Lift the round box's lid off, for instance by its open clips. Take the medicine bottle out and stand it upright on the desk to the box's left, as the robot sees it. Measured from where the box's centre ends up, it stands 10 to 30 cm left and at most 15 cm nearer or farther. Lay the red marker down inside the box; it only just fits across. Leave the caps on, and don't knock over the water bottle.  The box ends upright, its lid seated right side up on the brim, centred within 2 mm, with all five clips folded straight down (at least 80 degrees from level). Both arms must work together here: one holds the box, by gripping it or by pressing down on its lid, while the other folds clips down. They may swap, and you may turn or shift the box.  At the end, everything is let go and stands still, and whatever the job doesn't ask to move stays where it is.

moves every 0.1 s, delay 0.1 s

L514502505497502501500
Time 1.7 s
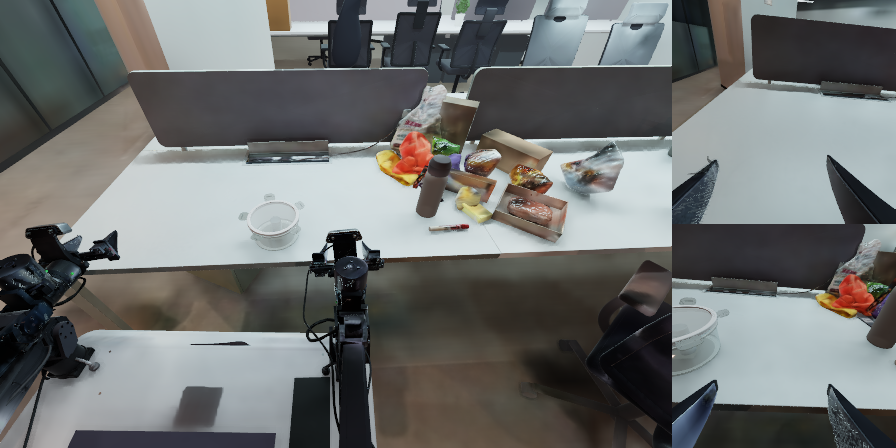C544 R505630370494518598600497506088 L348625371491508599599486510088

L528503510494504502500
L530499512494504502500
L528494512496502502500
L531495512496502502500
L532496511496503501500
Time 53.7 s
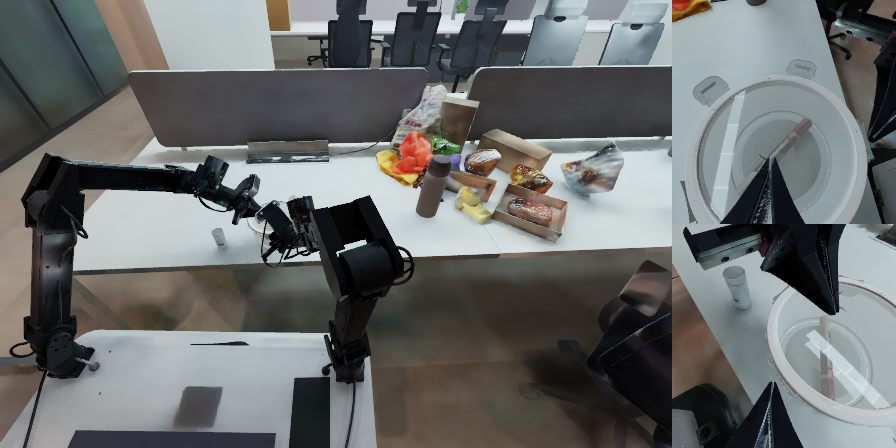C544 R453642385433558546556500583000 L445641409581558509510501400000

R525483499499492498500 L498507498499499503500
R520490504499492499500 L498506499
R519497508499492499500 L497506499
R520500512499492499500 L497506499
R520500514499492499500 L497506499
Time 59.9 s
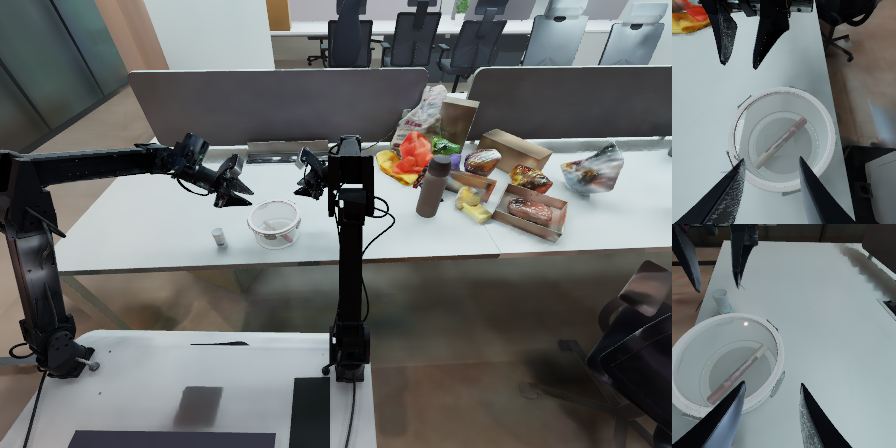C544 R469624423414550510510498599051 L436623408579560512514502401050

R521476480497508492529 L468478490498498502530
R514486488498505494512 L480488493498499501514
R507498496498503497500 L492498495
R504507501497502497500 L499505497
R504507502498502497500 L501505497
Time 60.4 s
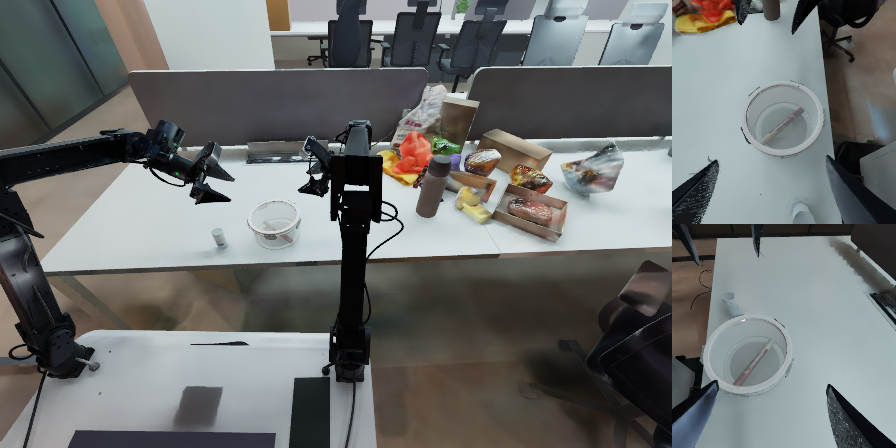C544 R475615417418555516518499598087 L425615406578560514517501401087

R503506503 L501504497
R503505503 L501504497
R502504502 L500504498
R501503502 L500503499
R501502502 L500503499
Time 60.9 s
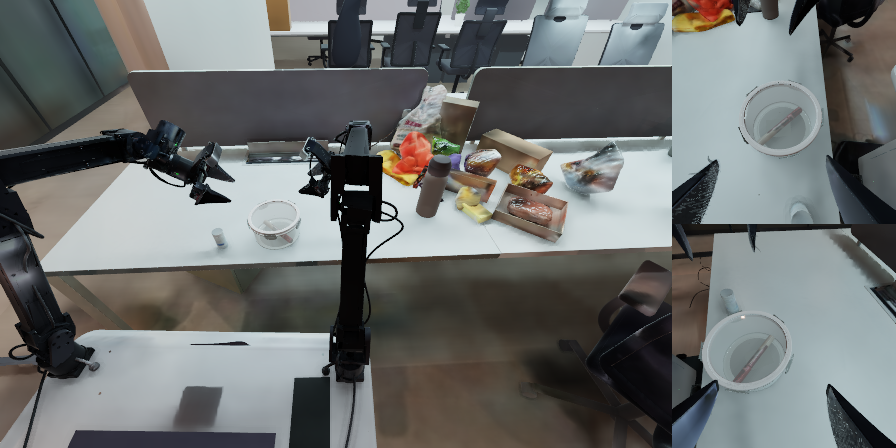C544 R476616417419557516519499598087 L426615405578561514517501401087

L500503500
L500502500
hold
hold
hold
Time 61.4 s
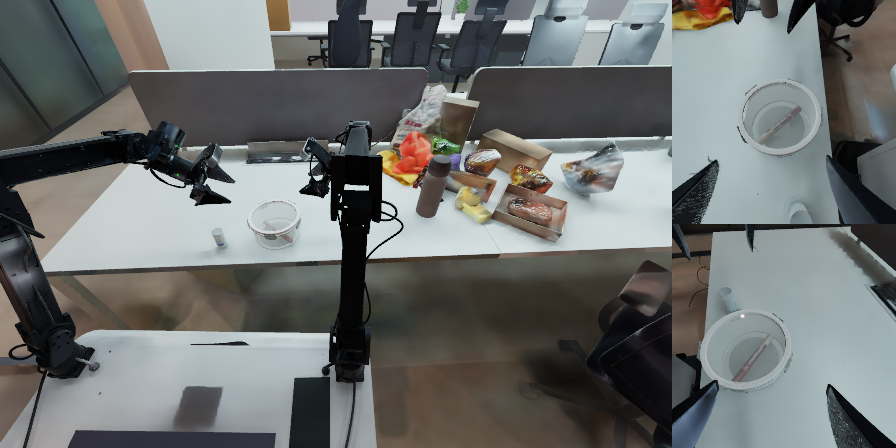C544 R476616417419557516519499598087 L425616405578561513517500401087

hold
hold
hold
hold
hold
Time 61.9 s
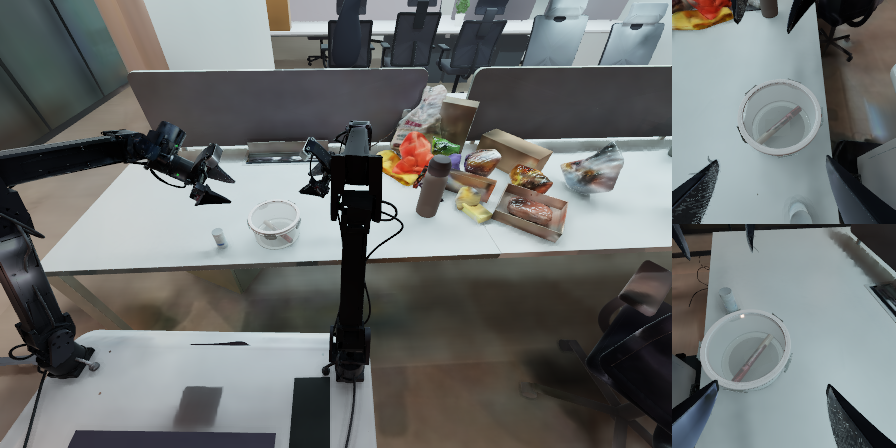C544 R476616417419557516519499598087 L425616405578561513517500401087

hold
hold
hold
hold
hold
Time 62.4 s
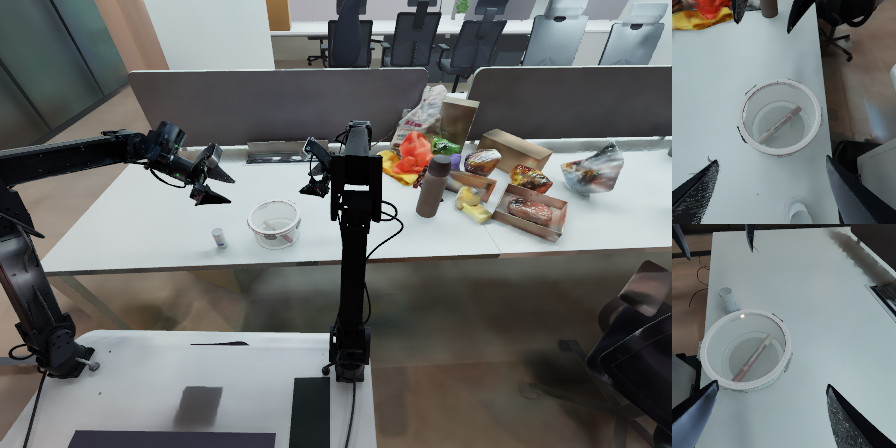C544 R476616417419557516519499598087 L425616405578561513517500401087

done
